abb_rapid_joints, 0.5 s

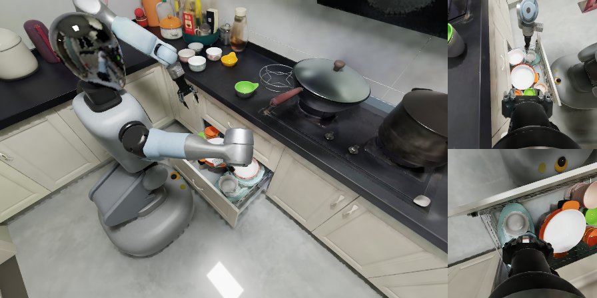R joints -127 -34 50 111 -30 5 -24, 371 -303 281, 19 10 -98, 30 94 16, 20. L joints 92 59 -67 -117 -77 22 33, 399 38 578, 14 -34 -93, -96 17 -20, 66. Camera -108 -725 1334, 43 43 -79, 72 -70 1
T_ROB_R: MoveAbsJ [-126.7,-33.9,50.2,110.8,-29.9,4.9,-23.9], vmax, fine, tool0;
T_ROB_R: g_MoveTo 20.0;
T_ROB_L: MoveAbsJ [91.5,59.2,-67.1,-116.7,-76.5,22.3,32.9], vmax, fine, tool0;
T_ROB_L: g_MoveTo 65.6;

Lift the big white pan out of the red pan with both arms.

T_ROB_R: MoveAbsJ [-127.9,-36.7,52.0,114.0,-30.6,-1.4,-26.7], vmax, fine, tool0;
T_ROB_R: g_MoveTo 20.3;
T_ROB_L: MoveAbsJ [100.0,63.1,-66.7,-118.3,-77.6,20.0,24.0], vmax, fine, tool0;
T_ROB_L: g_MoveTo 66.2;
